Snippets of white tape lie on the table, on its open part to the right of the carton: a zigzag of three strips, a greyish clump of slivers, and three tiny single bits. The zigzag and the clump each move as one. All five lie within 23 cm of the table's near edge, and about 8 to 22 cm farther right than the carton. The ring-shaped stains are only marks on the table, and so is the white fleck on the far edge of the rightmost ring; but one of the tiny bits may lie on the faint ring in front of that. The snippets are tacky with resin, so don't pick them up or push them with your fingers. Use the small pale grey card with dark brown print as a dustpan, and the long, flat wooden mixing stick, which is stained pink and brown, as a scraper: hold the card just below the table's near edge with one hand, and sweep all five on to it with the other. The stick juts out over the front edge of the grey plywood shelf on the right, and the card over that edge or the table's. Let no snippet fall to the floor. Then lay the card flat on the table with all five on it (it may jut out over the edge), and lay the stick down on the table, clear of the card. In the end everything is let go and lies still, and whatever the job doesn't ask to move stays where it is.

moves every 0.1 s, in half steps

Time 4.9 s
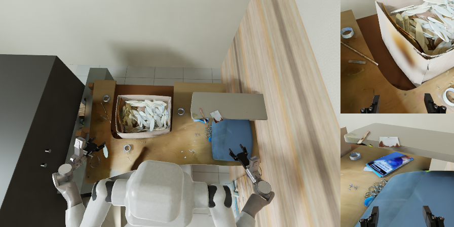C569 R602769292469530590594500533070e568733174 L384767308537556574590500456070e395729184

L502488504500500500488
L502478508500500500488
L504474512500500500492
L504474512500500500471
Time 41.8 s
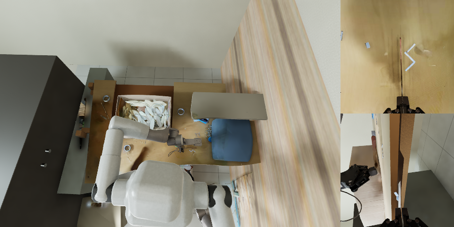C569 R527807260472519594499598480002e560721165 L521801297525597495498495400001e434700308

L504498506
L504498504
hold
hold
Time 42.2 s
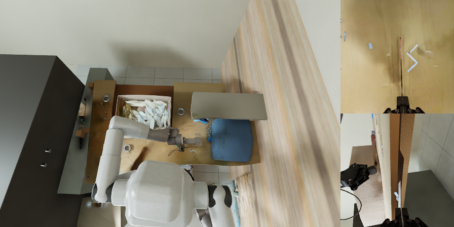C569 R527807260472519594499598480002e560721165 L522801298525597495498495400001e434700308

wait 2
R502500496 L502504500
R502500492 L500510500
R508498488 L500518498
R512500486 L500520496
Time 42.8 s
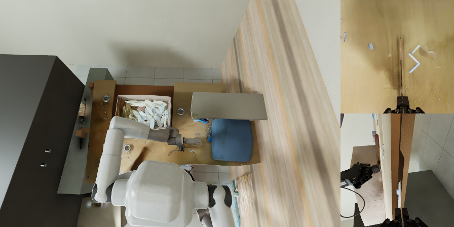C569 R528806258472519594499598480002e560720165 L522803298525597495498496400001e435700308

R520502490498500500499 L500514492
R526502494 L500508490
R528500498 L500504480
R526498500 L498504468496500502500
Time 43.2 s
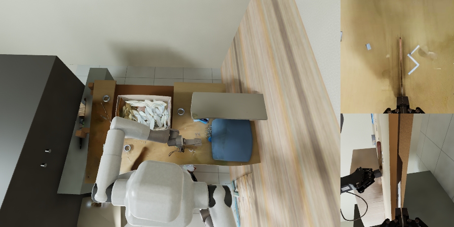C569 R533806257472520594499598479002e562719165 L522804296525597496498496400001e435702308

R516498500 L500502472
R514498500 L500502474e496516498
R520498500 L498502470e494518498
R516498500 L498502470
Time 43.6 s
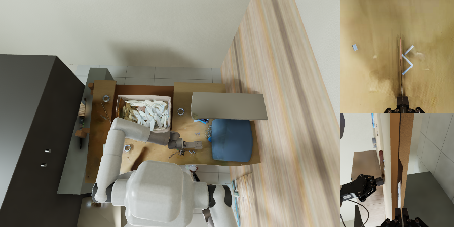C569 R536806257472519594499598479002e564719165 L522804292524597495498495400000e435704307

R512500498 L498500472
R510500498 L498500470496500500500
R510500498 L498502472
R504502498 L498502476
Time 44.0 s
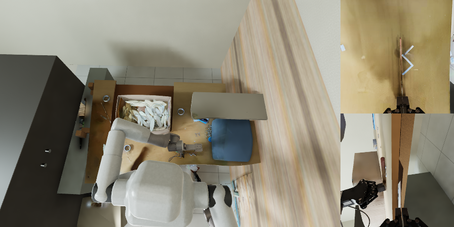C569 R538806257472519594499598480002e565718165 L522804288524597494498494400000e435705307

L498500474
L500500472
L500502480
L500502480
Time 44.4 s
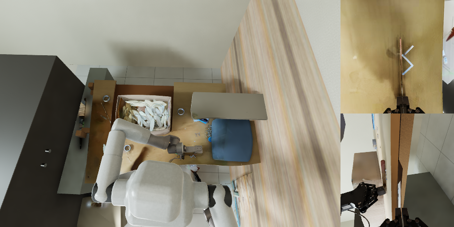C569 R538806257472520594499598479002e565718165 L522804285524597494498494400000e435706307

L500500478
L498500474
L500502478498502502500
L500502482
